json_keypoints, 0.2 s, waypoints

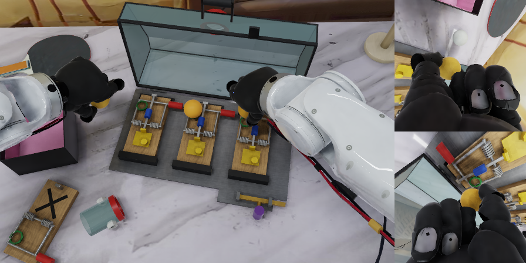R 548 -84 78, 0 0 -100, -100 -10 0, 36, tips -61 -106 192, -48 -153 203, -50 -116 104, -25 -109 113, -14 -107 107. L 557 227 103, 19 -3 -98, 88 -44 19, 35, tips -25 113 211, -11 149 210, -23 116 122, -2 109 119, 11 106 111. Camera 158 -5 698, 47 4 -88, 2 -100 -4
{"right": {"points": [548.4, -84.4, 198.5, 575.9, -81.3, 78.4, 520.3, -86.7, 78.5], "thumb": [-60.5, -105.9, 192.0], "index": [-47.9, -152.7, 202.7], "middle": [-49.7, -115.7, 103.7], "ring": [-25.3, -108.5, 112.8], "little": [-14.1, -106.5, 107.5]}, "left": {"points": [534.0, 230.2, 220.2, 581.5, 214.5, 107.7, 532.9, 238.8, 97.4], "thumb": [-24.7, 113.4, 210.8], "index": [-10.6, 149.1, 210.5], "middle": [-23.3, 116.2, 121.6], "ring": [-2.4, 109.4, 119.2], "little": [11.2, 106.1, 111.3]}}

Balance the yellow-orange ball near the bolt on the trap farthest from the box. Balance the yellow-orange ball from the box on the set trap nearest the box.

{"right": {"points": [548.4, -84.4, 198.4, 571.7, -81.6, 78.3, 524.4, -86.3, 78.4], "thumb": [-60.8, -105.7, 192.0], "index": [-48.3, -153.3, 203.0], "middle": [-49.8, -115.8, 103.6], "ring": [-25.4, -108.6, 112.7]}, "left": {"points": [541.4, 213.3, 216.2, 586.7, 196.4, 103.9, 549.5, 223.4, 94.6], "thumb": [-25.0, 113.2, 210.8], "index": [-10.8, 149.5, 210.7], "little": [11.2, 106.1, 111.4]}}
